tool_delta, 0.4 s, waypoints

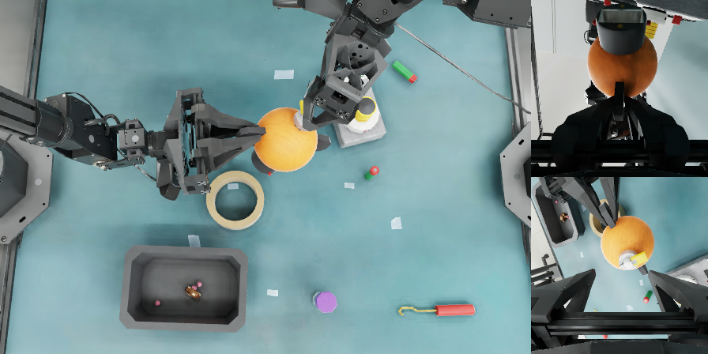R 78 571 219, -39 86 -32, 31 45 84, 66. L -12 634 194, 100 0 10, -9 22 97, 10. Camera 781, 2 98 20, 100 -2 0

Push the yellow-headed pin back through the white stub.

R494505515495506464501 L502499500501500500490
